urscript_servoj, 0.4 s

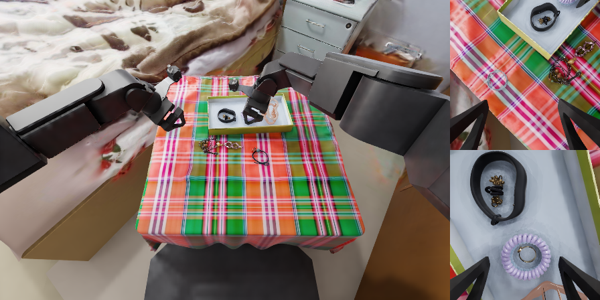R joints -62 5 82 -23 -46 47 42, 684 -66 27, 7 23 -97, 95 -30 0, 80. L joints 44 -41 -60 90 56 -4 -58, 594 175 123, 34 -32 -88, -70 -71 -1, 82. Torso joints 159. Base. Camera 217 25 570, 50 0 -86, 0 -100 0
servoj([-1.0894, 0.0820, 1.4228, -0.4006, -0.8100, 0.8246, 0.7266]) # right
rq_move(52) # right
servoj([0.7614, -0.7219, -1.0493, 1.5694, 0.9822, -0.0707, -1.0115]) # left
rq_move(47) # left
set_torso([0.159])
set_base([0.000, 0.000, 0.0000])

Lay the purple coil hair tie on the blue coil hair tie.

servoj([-1.1026, 0.2704, 1.3262, -0.7092, -0.9435, 0.7877, 0.8610]) # right
rq_move(50) # right
set_base([0.000, 0.000, 0.0003])
